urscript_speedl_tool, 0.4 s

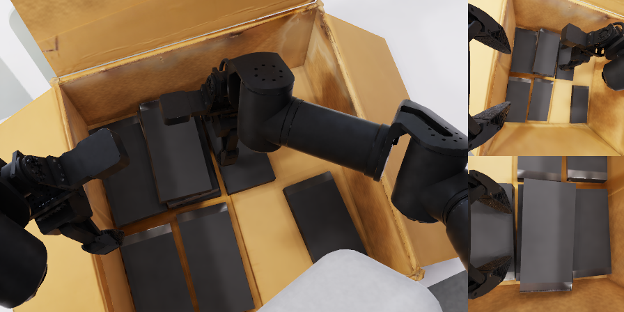R -42 1104 382, -21 98 -6, -28 0 96, 84. L -186 861 194, 31 94 15, 42 0 -91, 92. Camera 1132, 0 95 30, 100 0 0

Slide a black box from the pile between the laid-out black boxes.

speedl(in_tool([-0.100, -0.010, -0.044, -0.01, 0.04, 0.00]), a=5) # right
rq_move(90) # right
speedl(in_tool([0.000, 0.000, 0.000, 0.00, 0.00, 0.00]), a=5) # left
rq_move(3) # left
